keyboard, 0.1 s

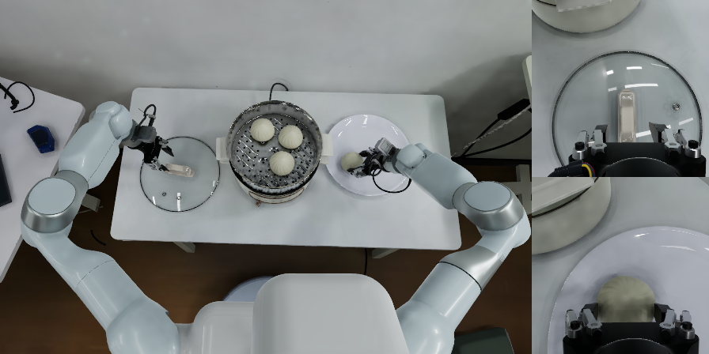R 299 1317 494, -41 86 30, 59 0 81, 71. L -327 1236 466, 30 95 -6, -19 0 -98, 55. Camera 1345, -1 95 32, 100 1 0

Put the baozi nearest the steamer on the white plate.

R> d1 f1 x2
